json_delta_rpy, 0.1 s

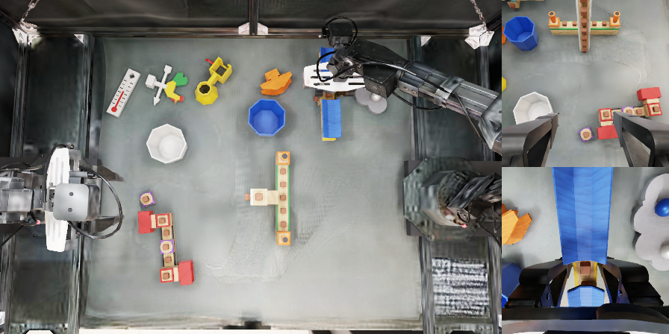R 254 -183 52, 2 0 -100, 0 -100 0, 31. L -6 236 270, 0 -58 -81, -100 0 0, 55. Camera -8 10 864, 10 -1 -100, 1 -100 1

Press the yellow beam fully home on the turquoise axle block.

{"right": {"position": {"x": 0.4, "y": 0.1, "z": 0.0}, "grip": 0.28}, "left": {"grip": 0.90}}
